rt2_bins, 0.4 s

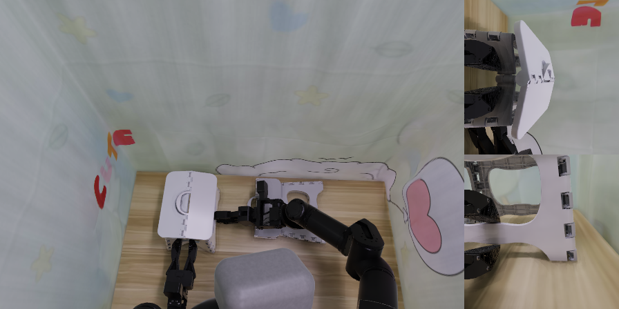R 384 135 41, 1 91 -41, 0 -41 -91, 33. L 286 214 152, 99 0 -14, -1 -100 0, 23. Camera 65 39 1276, 43 3 -90, 5 -100 -1

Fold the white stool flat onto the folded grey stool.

0 129 128 128 128 128 128 255 122 127 129 129 129 128 177
